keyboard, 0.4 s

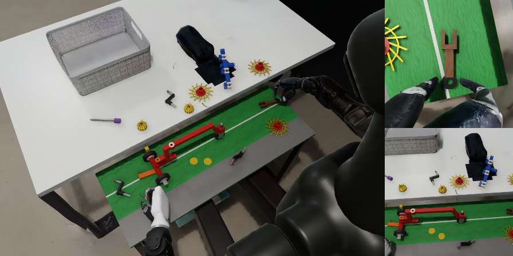R 366 981 793, -31 95 -10, -32 -1 95, 31, tips 1 87 168, -1 136 184, -14 93 121, -32 100 124, -51 106 119. L -161 983 348, -73 52 44, 52 2 85, 35, tips -4 95 164, -4 152 169, 12 111 112, 28 109 113, 48 110 110. Camera 882, 0 84 55, 100 0 0

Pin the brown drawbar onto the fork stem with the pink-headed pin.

R> z6 L> r1 w1 z6
